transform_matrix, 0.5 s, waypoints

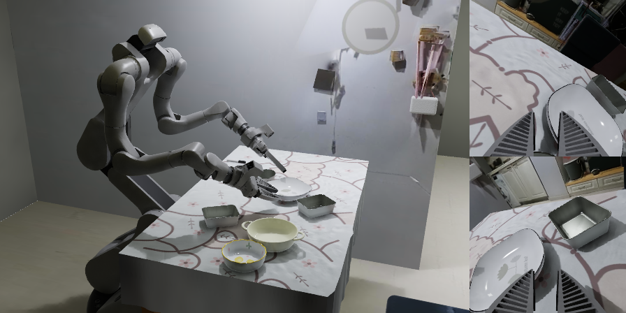R 546 -10 60, 59 63 -51, 45 -78 -43, 31. L 510 243 71, 80 -24 -55, 9 -86 51, 34. Camera 979 -1667 842, -32 88 -34, 94 34 0
right matrix: 0.673 0.451 0.586 0.546 -0.023 -0.779 0.626 -0.010 0.739 -0.435 -0.515 0.060; gripper: 0.031
left matrix: 0.598 0.091 0.796 0.510 0.455 -0.857 -0.243 0.243 0.660 0.507 -0.554 0.071; gripper: 0.034

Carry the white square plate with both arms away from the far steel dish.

right matrix: 0.681 0.434 0.590 0.571 -0.087 -0.752 0.653 0.005 0.727 -0.496 -0.474 0.065; gripper: 0.032
left matrix: 0.599 0.089 0.795 0.511 0.453 -0.857 -0.245 0.243 0.660 0.507 -0.554 0.072
